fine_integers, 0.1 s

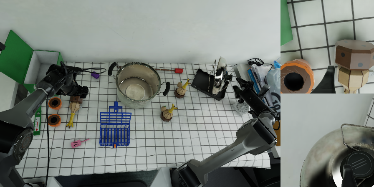R 409 -666 146, 94 8 -32, -30 -16 -94, 50. L 386 156 103, 16 -4 -99, -20 -98 1, 78. Camera -1 12 864, 44 -19 -88, -10 -98 16
40860,-66592,14626,-16006,12839,-10683,4961,38584,15587,10283,30895,-3114,2520,7841

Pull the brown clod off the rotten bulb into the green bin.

40860,-66592,14626,-16006,12839,-10683,4992,38988,15976,6869,30937,-3110,2349,7812
